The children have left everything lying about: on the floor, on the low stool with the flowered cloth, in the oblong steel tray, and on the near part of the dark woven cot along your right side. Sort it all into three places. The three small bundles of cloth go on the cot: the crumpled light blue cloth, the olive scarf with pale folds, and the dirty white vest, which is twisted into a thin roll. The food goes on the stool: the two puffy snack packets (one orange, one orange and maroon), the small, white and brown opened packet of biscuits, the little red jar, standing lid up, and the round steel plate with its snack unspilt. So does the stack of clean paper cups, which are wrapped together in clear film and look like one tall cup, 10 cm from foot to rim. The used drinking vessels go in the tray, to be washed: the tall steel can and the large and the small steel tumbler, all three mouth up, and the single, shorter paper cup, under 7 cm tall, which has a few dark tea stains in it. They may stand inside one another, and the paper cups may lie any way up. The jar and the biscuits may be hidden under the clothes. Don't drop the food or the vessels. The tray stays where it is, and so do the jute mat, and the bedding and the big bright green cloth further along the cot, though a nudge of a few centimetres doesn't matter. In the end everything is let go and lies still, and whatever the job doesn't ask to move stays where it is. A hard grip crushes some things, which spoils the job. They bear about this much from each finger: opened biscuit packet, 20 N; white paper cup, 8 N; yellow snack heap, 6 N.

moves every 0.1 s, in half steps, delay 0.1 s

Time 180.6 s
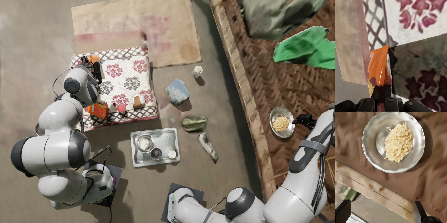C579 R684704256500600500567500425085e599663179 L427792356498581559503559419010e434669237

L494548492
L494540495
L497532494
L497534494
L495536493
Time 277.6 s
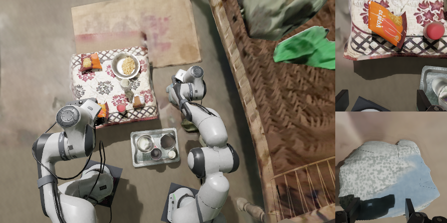C579 R574821330502600499477501597064e578700223 L445750263500600500598500520089e457668145

R498524526504492504500
R500524524504492504500
R500522524504492501500
R498524523504492501500
R498524523504492501500
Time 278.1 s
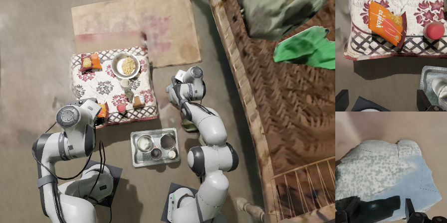C579 R574824330502600500475501597064e579702224 L445750263500600500598500520089e457668145

R497524524503494503500
R498524523503494503500
R497526524504494504500
R498524523506494503500
R498524523506496503500
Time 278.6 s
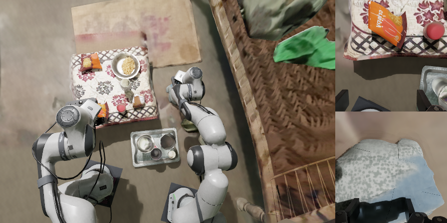C579 R574827331501600500474500597064e579704225 L445750263500600500598500520089e457668145

R498526520503496503500
R498526520
R499532518
R498538517
R500500500500500500500
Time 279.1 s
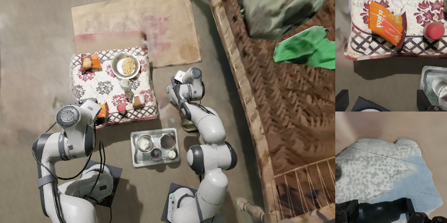C579 R574828331501600501474500597064e579705225 L445750263500600500598500520089e457668145

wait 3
R500510500
R500518500
R500518500500500500460
R500518500500500500460
R500518500500500500460
R499524499500500500460
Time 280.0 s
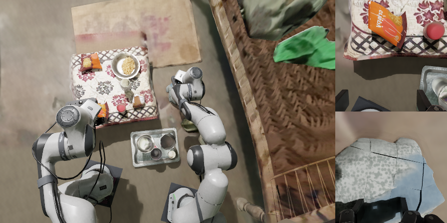C579 R574826332502600501474500597040e579704225 L445750263500600500598500520089e457668145

R497528497500500500460
R496526499500500500463
R496526499500500500463
R496526499500500500463
R496526499
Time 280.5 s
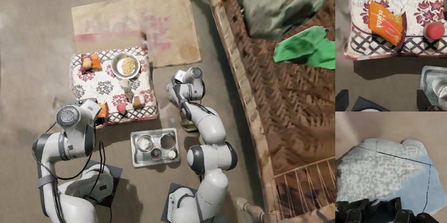C579 R574826332502600501474500597037e579704225 L445750263500600500598500520089e457668145

R496526499
R496526499
R496526499
R496518499
R496512499
R496488499
R496466499
R497430497
R497398494
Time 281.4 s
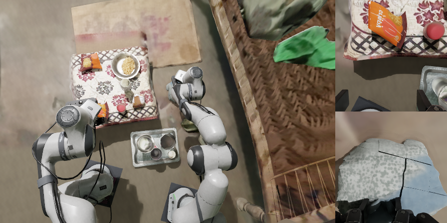C579 R574824332502600501474499597036e579702224 L445750263500600500598500520089e457668145

R497374492499500501464
R498362487499500501469
R498374482497500503480
R495392479497500503488
R495424479
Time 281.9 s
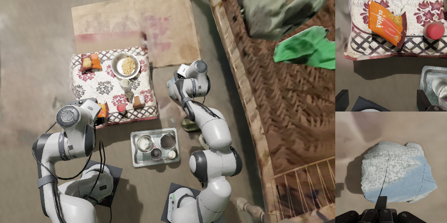C579 R575801333503600502474499597000e578694220 L445750263500600500598500520089e457668145

R492450482
R491474483496500504500
R492488485497500506500
R492496488497500506500
R491496489497500506500
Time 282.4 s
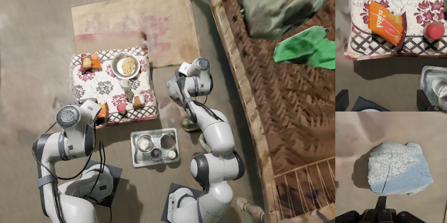C579 R575796332504600501474500597000e578690217 L445750263500600500598500520089e457668145

R490494491
R491492492
R493492493
R495492493
R498496496
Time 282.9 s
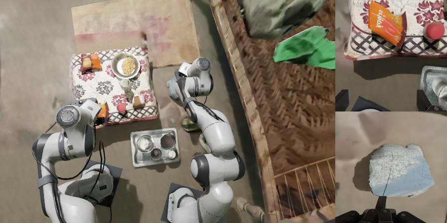C579 R574795331502600501475500597000e578689217 L445750263500600500598500520089e457668145

hold
hold
hold
hold
hold
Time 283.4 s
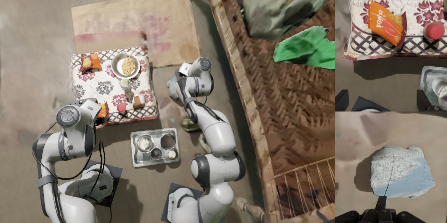C579 R574795331501600500474500597000e579689217 L445750263500600500598500520089e457668145

hold
R500504503500502500540
R499508504500504500540
R499512507500506500540
R499518510500508500540
R501520511500510500537
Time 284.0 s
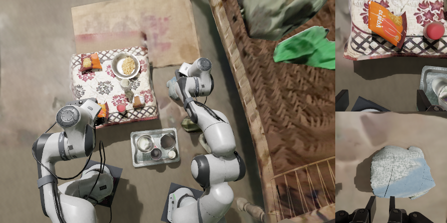C579 R574795330501600500474500597037e579689217 L445750263500600500598500520089e457668145

R501524514501512499527
R501528517501512499518
R501528520501512499507
R501528523501512499500
R500530527503514497500
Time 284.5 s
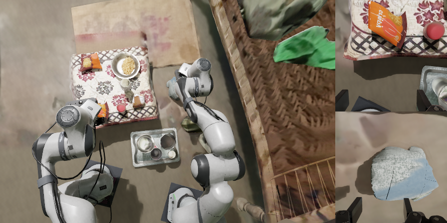C579 R574798330500600499478501598059e579690218 L445750263500600500598500520089e457668145

R500526530504514498500
R502528534504514498500
R500528538504512498500
R500528538506512497500
R500528538506512497500
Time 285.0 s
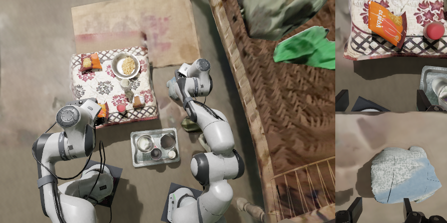C579 R573801330500600498483502598059e579692219 L445750263500600500598500520089e457668145

R500530538506514497500
R500528538506512497500
R500528538506512497500
R499530540506512497500
R500528538506512497500
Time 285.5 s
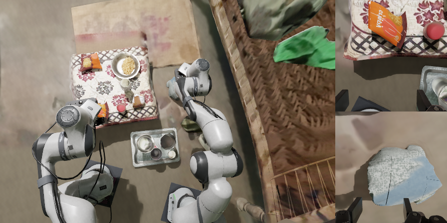C579 R573803331499600498487502599059e579694220 L445750263500600500598500520089e457668145

R499530540504512496500
R499530540504514496500
R500528538504512496500
R500530535504512496500
R500530535504514496500
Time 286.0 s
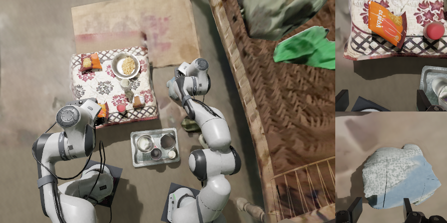C579 R573807333499600498492502600059e578697222 L445750263500600500598500520089e457668145

R502528534504512496500
R500528535504512496500
R500530535504512496500
R499528534504512496500
R500530533504512496500
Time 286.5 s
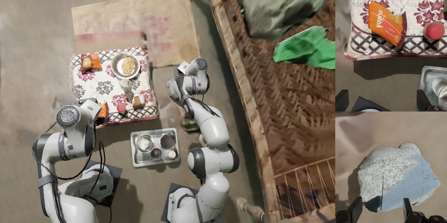C579 R573809334499600498496502600059e578700223 L445750263500600500598500520089e457668145

R500530533504514496500
R500528533504512496500
R502530534504512496500
R500530535504512496500
R502530534504512496500
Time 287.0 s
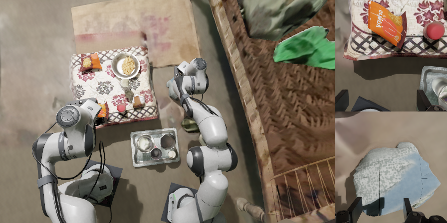C579 R573812336499600498501502600059e578703224 L445750263500600500598500520089e457668145

R500530533504512496500
R500530533504514496500
R500528533504512496500
R500530533504512496500
R500532533504512496500
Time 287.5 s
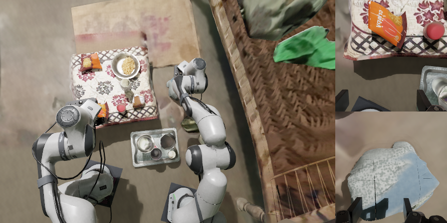C579 R573815337499600498506502600059e577706226 L445750263500600500598500520089e457668145

R500530530504512496500
R500532530504512496500
R500532530504512496500
R500530530504510496500
R500530530503510494500
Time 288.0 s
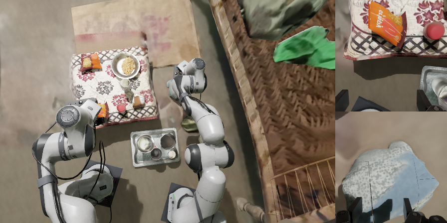C579 R572818338498600498510502599059e577709227 L445750263500600500598500520089e457668145

R500532530503510494500
R500530527503508494500
R501532525503508494500
R501532523503508494500
R501530523503508494500
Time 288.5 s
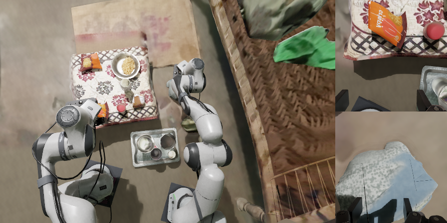C579 R572821340498600498513502599059e577712228 L445750263500600500598500520089e457668145

R501530523503508494500
R501532523503508494500
R501530523503508494500
R502532521503508494500
R502532521503506494500
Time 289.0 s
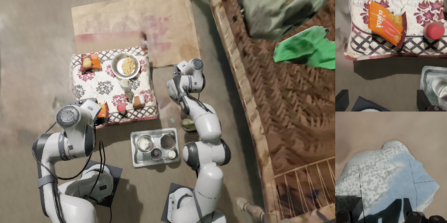C579 R572824340498600498515502599059e576715229 L445750263500600500598500520089e457668145

R501530520504506496500
R501532520504506496500
R501532520504506496500
R501532523505504494500
R503534524505504494500
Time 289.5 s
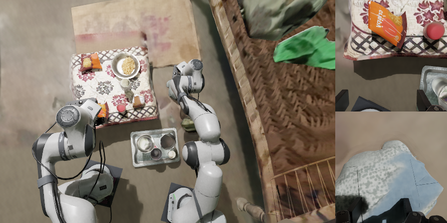C579 R572827340498600497515503599059e576717229 L445750263500600500598500520089e457668145

R503536524505504494500
R503534524505504494500
R501538523505504494500
R502544521505504494500
R502546521505504494500
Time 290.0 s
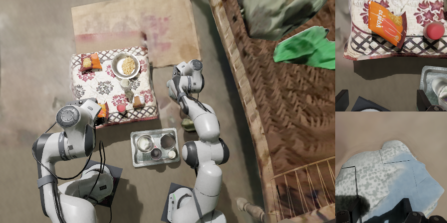C579 R572828340498600498515503599059e576718229 L445750263500600500598500520089e457668145

R500500500500500500500
hold
hold
hold
R501510499
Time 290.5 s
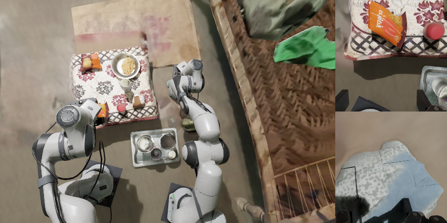C579 R572828341497600498516503599059e576718229 L445750263500600500598500520089e457668145

R501516499
R501516499499500499460
R501516499499500499460
R501516499499500499460
R501520496499500499460
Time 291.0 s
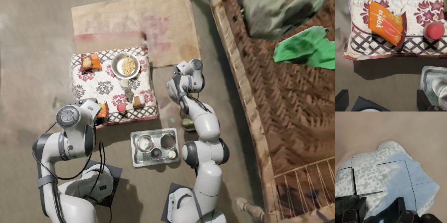C579 R572827341497600498516502599032e576718229 L445750263500600500598500520089e457668145

R503522494499500499464
R504524493497498497471
R504524493497498497471
R504524493497500497471
R504524493
R503524494
R503524494
R503524494
R503524494
R503524494
R503524494
R503524494
R503524494
R503524494
R503524494
R503524494
R503516494
R503510494
R503492494
R503474494
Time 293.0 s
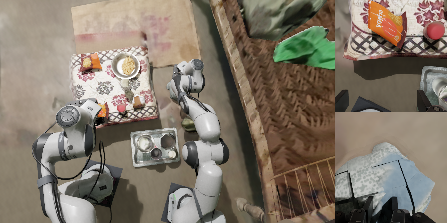C579 R572827341497600498516502599029e576717229 L445750263500600500598500520089e457668145

R503444494
R503418497
R501396496500500497479
R500382497500500497489
R498380493
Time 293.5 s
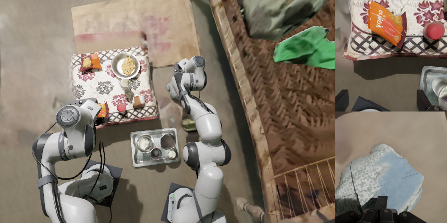C579 R572812342498600498515503599000e576711228 L445750263500600500598500520089e457668145

R497386492
R495412490
R494436492
R494466492
R495484493
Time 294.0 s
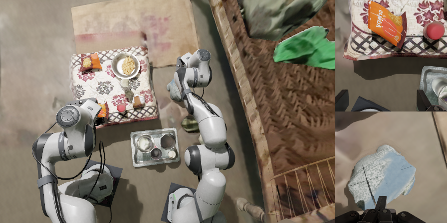C579 R572798341498600498515503599000e576705225 L445750263500600500598500520089e457668145

R497494494
R497496494
R497494497
R497492497
R497492500
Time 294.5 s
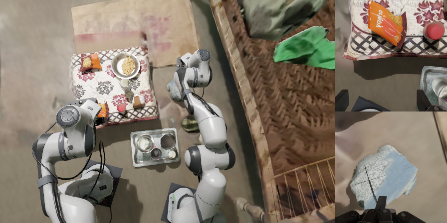C579 R572798341498600497515503599000e576704225 L445750263500600500598500520089e457668145

R499494499
hold
hold
hold
hold
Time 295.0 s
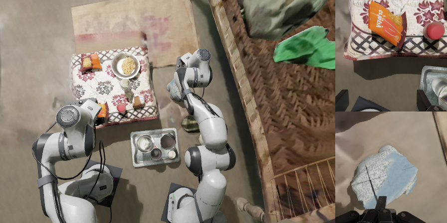C579 R572797340498600497515503599000e576703225 L445750263500600500598500520089e457668145

hold
hold
hold
R500506503501498501540
R500510503501496501540
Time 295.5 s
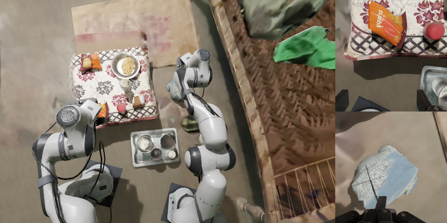C579 R572797340498600497515503599007e576703225 L445750263500600500598500520089e457668145

R500516503503492500540
R500522506503490500540
R502526507503486500540
R503530508503484500540
R505532510504484498540
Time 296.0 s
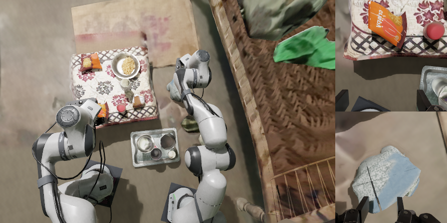C579 R571800339498600496512504599052e576703225 L445750263500600500598500520089e457668145

R505536513504484498536
R505538513504484498526
R506538514506482497516
R506538517506482497507
R506538517506482497500
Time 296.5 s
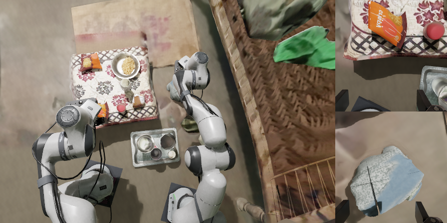C579 R571804339498600497506503600088e576704225 L445750263500600500598500520089e457668145

R506538517504482498500
R508538515504482498500
R508538515504484498500
R506540517506484500500
R506540517506482500500
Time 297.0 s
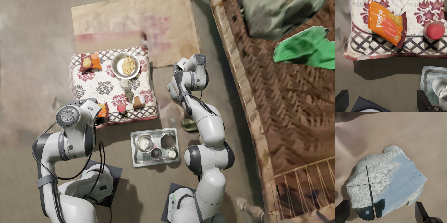C579 R571809338499600497499503600088e576705226 L445750263500600500598500520089e457668145

R508538515506482500500
R508538515506484497500
R508538515506484497500
R508538515504484498500
R506538517504484498500
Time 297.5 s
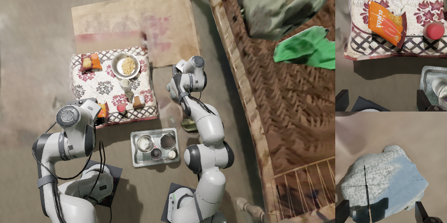C579 R571814338500600498492502600088e576707226 L445750263500600500598500520089e457668145

R506538517504486498500
R508538518506486500500
R508538518506488500500
R506540517506488500500
R506540517504488498500
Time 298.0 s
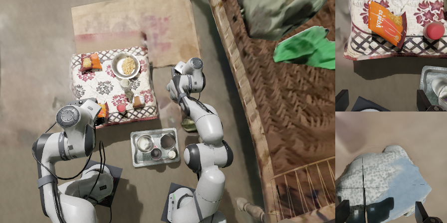C579 R571818338500600498488502599088e576709227 L445750263500600500598500520089e457668145

R506540517504490498500
R506538517504490498500
R508538518506492500500
R507538520506492500500
R507538520506492500500
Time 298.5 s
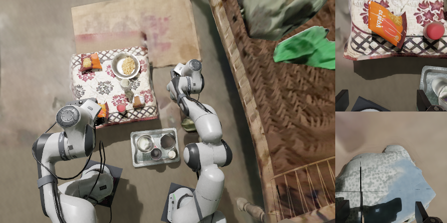C579 R571823338500600498486502599088e576711228 L445750263500600500598500520089e457668145

R508540518503492500500
R508540518503494500500
R508538521504494498500
R508538524506494500500
R508538527506494500500
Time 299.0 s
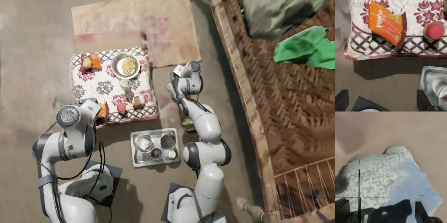C579 R571828337500600498486502599088e576714228 L445750263500600500598500520089e457668145

R508538527506494500500
R508540527504494498500
R508540527504494498500
R508540527504494498500
R508544524504494498500
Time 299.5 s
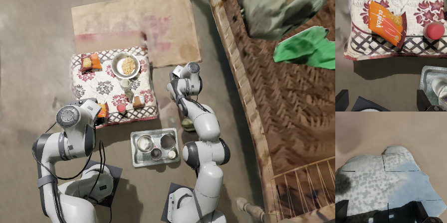C579 R571831338499600498486502599088e576716229 L445750263500600500598500520089e457668145

R508544521504494498500
R508548518504494498500
R508554518504494498500
R508556518504494498500
R509558517504494498500
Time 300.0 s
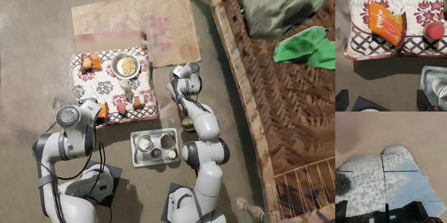C579 R571832339499600499486501599088e576717229 L445750263500600500598500520089e457668145

R508562515503494497500
R509562514503494497460
R508560512503494497460
R508560510501494499460
R509566502500494497460
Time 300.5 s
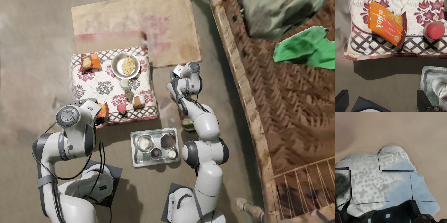C579 R570831341499600501486499599059e576718229 L445750263500600500598500520089e457668145

R508570497499494499460
R511572494497494497460
R511574491497494497460
R512572490497494497467
R512572490497494497475
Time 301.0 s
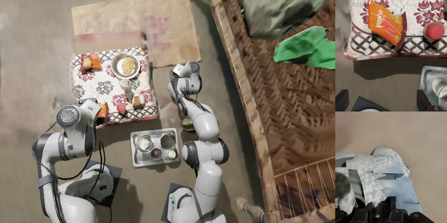C579 R570831342499600502486498599023e576718229 L445750263500600500598500520089e457668145

R512570490497494497477
R512568492497494497478
R512568492497494497478
R512568492497494497490
R512568492497494497490
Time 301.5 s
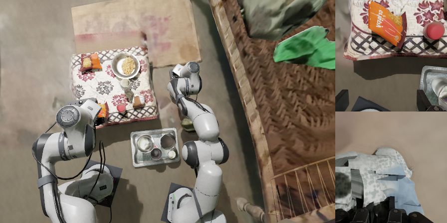C579 R570831341499600502485498599022e576718230 L445750263500600500598500520089e457668145

R512568492497494497490
R512568492497494497490
R512568492497494497490
R512568492497494497490
R512568492497494497490
R512568492497496497490
R512568492497496497490
R512568492497496497490
R512568492497496497490
R512568492497496497490
R512568492497496497490
R512568492497496497490
R512568492497496497490
R512560492497496497490
R514554491497496497490
R514540491497496497490
R512524490497496497490
R514500488497496497490
R512476487497496497490
R512446484497496497490
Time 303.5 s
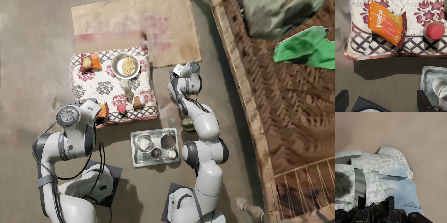C579 R570830342499600502485498599019e576717229 L445750263500600500598500520089e457668145

R512422481496496496481
R509404481496496499485
R508392480496496499488
R506390481496496499488
R506396478496496499488
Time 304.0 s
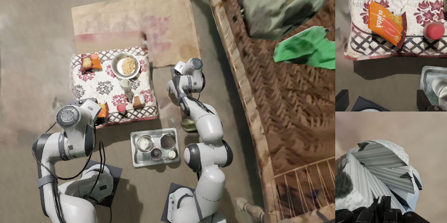C579 R571814341500600501485499599012e577708227 L445750263500600500598500520089e457668145

R505418483
R504440484
R504468487
R505488488
R505498491
